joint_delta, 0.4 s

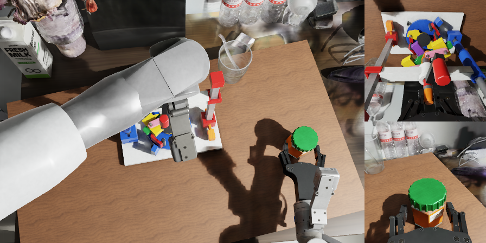R joints -25 50 -41 -108 33 -27 -60, 338 -317 115, 93 -29 -24, -30 -96 0, 68. L joints -120 5 123 -82 -12 -18 -62, 476 -19 304, 27 2 -96, -3 100 2, 16. Camera 169 19 1042, 31 -7 -95, -23 -97 0

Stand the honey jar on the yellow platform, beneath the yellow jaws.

R502487519511508509518501 L500500500500500500500489
